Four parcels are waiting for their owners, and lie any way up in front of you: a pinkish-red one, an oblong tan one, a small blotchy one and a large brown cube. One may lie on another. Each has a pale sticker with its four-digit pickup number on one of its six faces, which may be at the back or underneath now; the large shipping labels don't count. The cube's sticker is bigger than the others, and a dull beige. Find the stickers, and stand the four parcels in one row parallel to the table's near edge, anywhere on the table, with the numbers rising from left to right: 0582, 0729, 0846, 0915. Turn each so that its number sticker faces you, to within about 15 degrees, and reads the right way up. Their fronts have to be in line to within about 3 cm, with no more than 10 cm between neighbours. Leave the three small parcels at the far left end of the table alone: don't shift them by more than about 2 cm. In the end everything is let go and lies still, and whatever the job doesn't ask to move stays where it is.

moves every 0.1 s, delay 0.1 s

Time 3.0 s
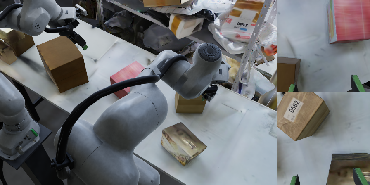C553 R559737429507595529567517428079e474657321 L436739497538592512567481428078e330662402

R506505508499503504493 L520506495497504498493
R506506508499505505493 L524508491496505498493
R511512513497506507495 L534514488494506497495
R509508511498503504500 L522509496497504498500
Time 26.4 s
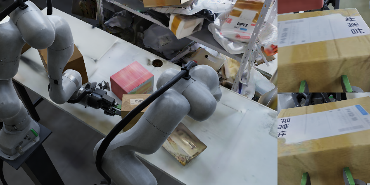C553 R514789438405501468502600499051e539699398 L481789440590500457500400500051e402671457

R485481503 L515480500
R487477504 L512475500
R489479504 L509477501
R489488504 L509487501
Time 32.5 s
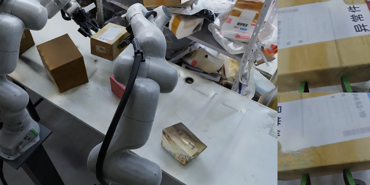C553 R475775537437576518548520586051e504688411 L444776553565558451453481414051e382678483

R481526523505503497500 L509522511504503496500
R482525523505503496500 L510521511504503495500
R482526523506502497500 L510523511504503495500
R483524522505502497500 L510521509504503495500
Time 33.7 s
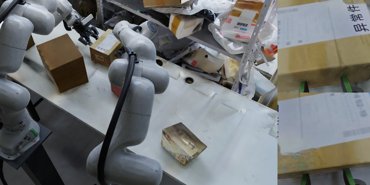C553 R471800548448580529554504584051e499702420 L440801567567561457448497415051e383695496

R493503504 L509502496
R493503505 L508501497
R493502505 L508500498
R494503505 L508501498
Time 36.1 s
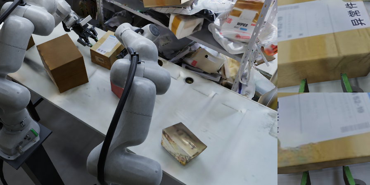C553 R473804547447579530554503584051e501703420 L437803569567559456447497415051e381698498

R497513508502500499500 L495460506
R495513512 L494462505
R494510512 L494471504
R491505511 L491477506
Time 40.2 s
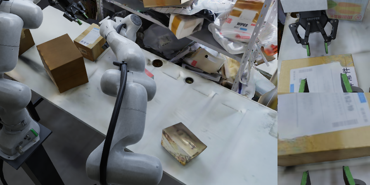C553 R451800565448579532553501584051e490722426 L424765579567559456447497415051e372688495

R509491489496509503500 L505500493494496506500
R512491483494512504500 L508504490492495507500
R513491482493513506500 L509505490491493508500
R513489481493514506500 L507505490490492510500
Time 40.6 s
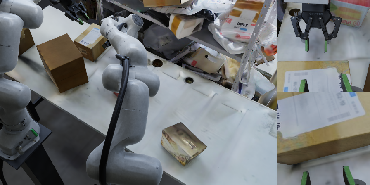C553 R454795560448579534566511574051e493711424 L427766575565561454455482413051e373687494

R514490480493515507500 L508505489490492510500
R514489479492516507500 L510505488490492510500
R514489479492516507500 L509506488490491511500
R515489479492516507500 L508505488490491511500
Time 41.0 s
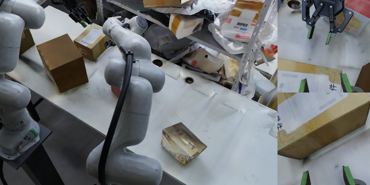C553 R458791554448577536577525558051e496700419 L430768571562563452468465412051e376685492

R515489479492516507500 L509504488490491510500
R515489479493515507500 L508505489490491510500
R515488479493515507500 L508506489490491511500
R515489478492516508500 L509504488490492511500
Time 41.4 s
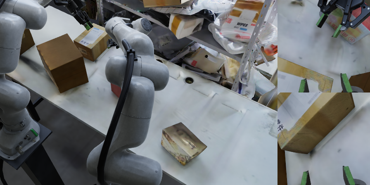C553 R464786546448576539584539536051e498690413 L434770567558565451487448416051e379683490

R515489479492516508500 L509505488491492511500
R515489479492515507500 L509505489491491511500
R515490479492515507500 L509505489491490511500
R515489479492515508500 L509505488491491511500
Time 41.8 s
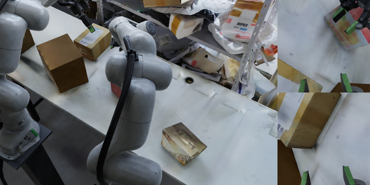C553 R468781538448575541584552512051e499681407 L438772562554566448507435424051e382682488

R516489479492516508500 L508505489491491511500
R516489479492516508500 L509505489491491512500
R515489478492515508500 L508505489492490512500
R515489478493515508500 L509505488492491511500
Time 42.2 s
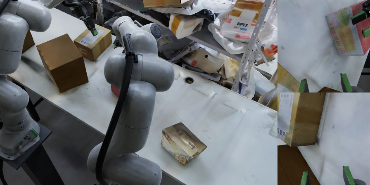C553 R473776531448574544577562487051e499674400 L442774557550568446528429436051e385682486

R516490478492515509500 L508504488492491511500
R516492479492515509500 L508505489491490512500
R516494479492515509500 L509505489492490512500
R515497478492515509500 L509505489493491511500
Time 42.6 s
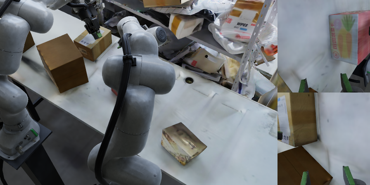C553 R479772523448572546563569464051e498668393 L446776552546569444549428451051e388681484

R515498478492514509500 L508505488493491512500
R515498478492514509500 L508504489492490512500
R516499479492515509500 L509505489492490512500
R515499478492515509500 L509505489493490512500
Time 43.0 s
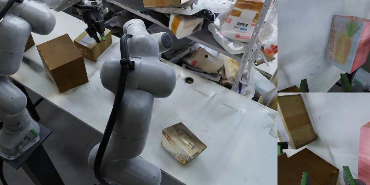C553 R484770515449570549541570442051e498664386 L450778547542570442569434470051e391681482

R515498478492515510500 L509506489493490512500
R515499478492514510500 L509505489493490512500
R516499479493514510500 L508505489493491512500
R515500479492514510500 L508505489494491512500
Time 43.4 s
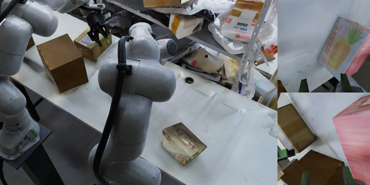C553 R489770508449569551520567429051e497661381 L454779543538571441582444486051e393681480

R515500478492514510500 L509506489494490512500
R515501478492514510500 L509505489494490512500
R515502479493514510500 L508505489493490512500
R514503479493514510500 L509505489494490513500
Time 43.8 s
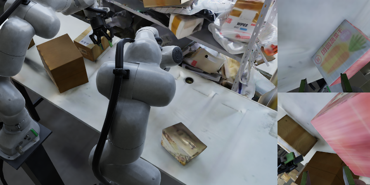C553 R494770501449567553495560420051e496659376 L458781538534572439591459503051e396681478

R515503479492514511500 L509505490494490513500
R515503478492514511500 L509504490494491513500
R515504478492514511500 L508505490494491513500
R514506478493514511500 L508506490494490513500
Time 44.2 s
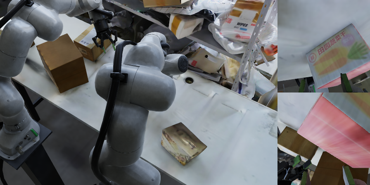C553 R499771493449566555470547417051e496657372 L461783533530572437596478520051e399682477

R513508479493514511500 L510505489495490513500
R515510479492514511500 L509504489495490512500
R515510479492513511500 L509504490495490513500
R514510479492513511500 L509505490495490513500
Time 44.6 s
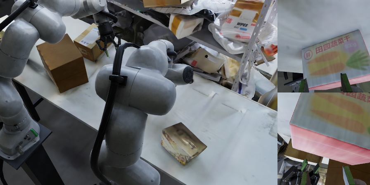C553 R504775485449564558448531420051e496656369 L465785528525572436593499536051e402683475

R514511479493513511500 L510505490495491513500
R514513478493513511500 L510505489496491513500
R514512480493513511500 L508504491496491512500
R510508487496508507500 L505502494497494507500
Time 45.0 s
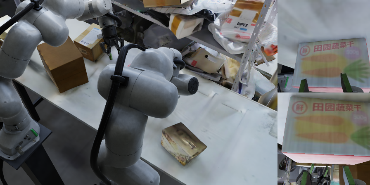C553 R509780478450563560431512429051e497656369 L469787524521572434586519548051e405685474

R506509492498505504500 L504502496498495506500
R505512494498505503500 L504502496498495507500
R506515492498504503500 L505502494498496507500
R506510494499503502500 L504502496498497505500
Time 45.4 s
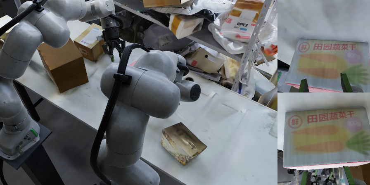C553 R511784475450562560425504434051e499657369 L471788521519572433579529554051e407686473

R505507496499503502500 L502502498498497504500
R504507497 L502501498499497504500
R503508497 L503501497499497503500
R504508497500502501500 L503501497499497503500
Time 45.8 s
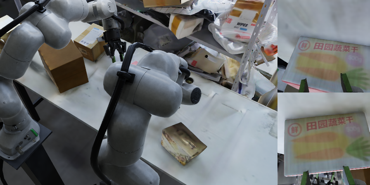C553 R511787474449561561424501435051e501658371 L472789520517572432575535556051e408687473

R505508497 L502502498499497503500
R504506497 L502501499
R503503498 L501501499
R503500499
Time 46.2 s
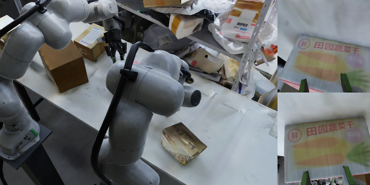C553 R512789473449561561423500436051e502658373 L473789519517572432572538558051e409687473

R503500498
R503500498
R503501498
R503501498
R503501498
R503501498
R503501498
R502501498
hold
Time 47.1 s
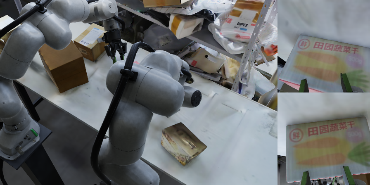C553 R513789473450561561423500436051e502658373 L473789519517572432572538558051e409687473

hold
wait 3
R498510501499501500500 L503509499
R497520503 L505519498
R492529509 L510527493500501500500
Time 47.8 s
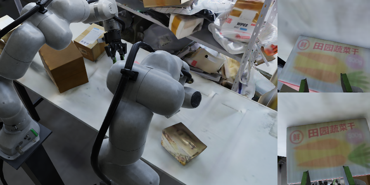C553 R512791473450561561422500437051e503659374 L474791519517572432572538558051e409688473

R491528516501502500500 L514527489500502501500
R489519518 L515517487
R488511516 L514509487
R491503514 L510502490
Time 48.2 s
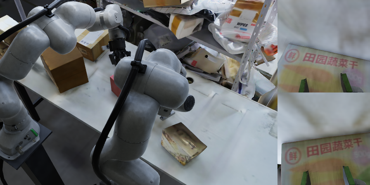C553 R508801478451561563421500438051e507664383 L479801513515572432573539557051e413692473

R493502512 L508500491
R495502508 L506500493
R496501507 L505499494
R495499508 L505499492
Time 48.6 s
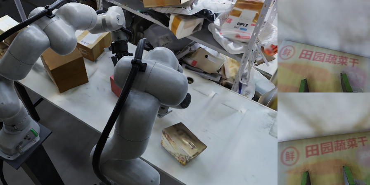C553 R506802481452561563421500438051e507665384 L481802511515572432572539557051e414692471

R493499511 L507499490
R491497512 L508496488
R490495514 L510494486
R490487513 L510486485
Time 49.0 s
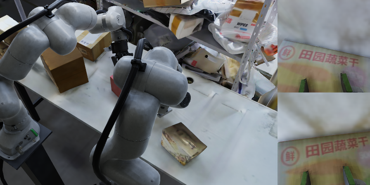C553 R506802482452562562421501439052e506665384 L481802511515573433572538558051e414691471

R490478513 L510478485
R491472510 L507474487
R492472508 L505477488497500499500
R492482508 L505488488
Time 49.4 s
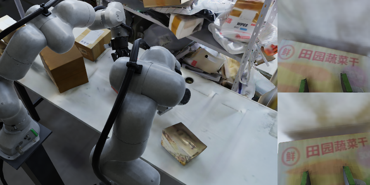C553 R506797482453563562421501439052e504662381 L482795512515573434572538558051e412688470

R493490509 L506495489
R493494509 L506498489
R493494509 L507497489
R493493509 L507497490
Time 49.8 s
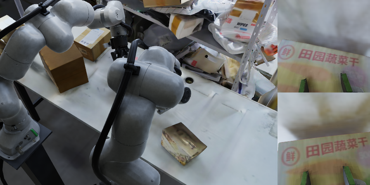C553 R506795481453563562421501439052e503661379 L481793511515573434572538558051e411687469

R493493509 L507497490
R493493510 L507497490
R493493510 L507497490
R493493510 L507497490
R493493510 L507497490
R493493510 L507497490
R493493510 L507497490
R493493510 L507497490
R498490509504499499500 L513494485499499496500
R502486508507498497500 L519490481501498492500
R508482505510497495500 L525486477503497488500
R509480503512497494500 L526484475503496486500
R512479502513496493500 L528484475503496484500
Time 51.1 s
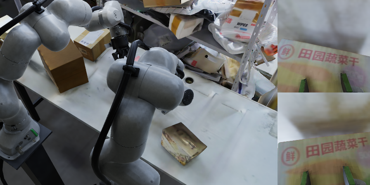C553 R513791480457561567424515437052e503660376 L488790509528574439574523563051e408680465

R511478502514495493500 L528485474503496484500
R512479502514495493500 L530485474504497484500
R512481501515495492500 L531486474505497484500
R511483500515494492500 L530487474505497484500
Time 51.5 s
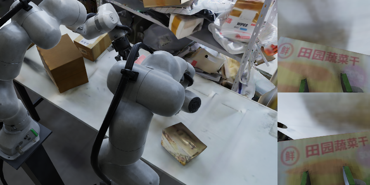C553 R521787477461555574430535438052e503658372 L495785505545572447574504567051e404674460

R511483500515494493500 L529487474505497483500
R511485500515494493500 L530487474505498483500
R511486500515493493500 L531489474505498484500
R510488500514493493500 L531490474506499484500
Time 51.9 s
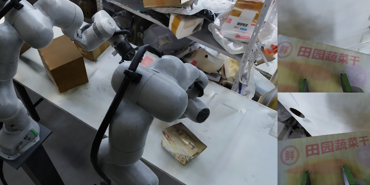C553 R531782473463545581441556442052e505658370 L504782500562565456569480569051e400669455

R510489500514493493500 L531490474506499484500
R510490500514492493500 L530490474506500484500
R509491500514492494500 L530491474506500485500
R509493500514492494500 L530492475507500485500
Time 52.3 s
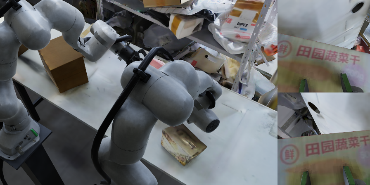C553 R541780469463535586454573450052e511660369 L513780495576555465561459567051e400668453

R508494500514492494500 L529494476507500486500
R507495500513491494500 L529495476507501486500
R507495499513491494500 L530495476507502487500
R507497499513491494500 L530496475507502487500
